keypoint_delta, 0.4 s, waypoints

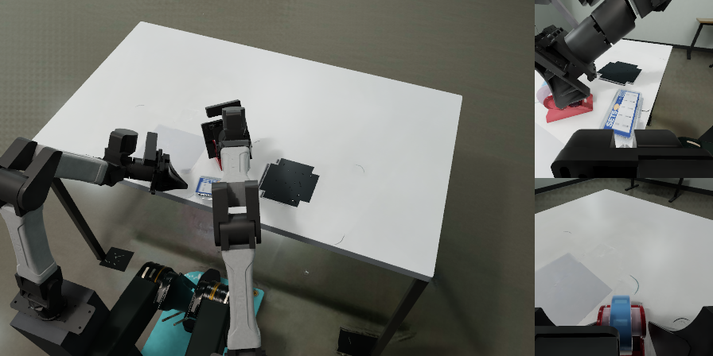R -123 1003 879, -30 55 78, 94 1 35, 74. L -231 1009 737, 93 35 7, 8 -1 -100, 1. Camera 1049, 0 80 60, 100 0 0

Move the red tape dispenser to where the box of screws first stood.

R494499508496495503504493505 L500501500500499495499499504
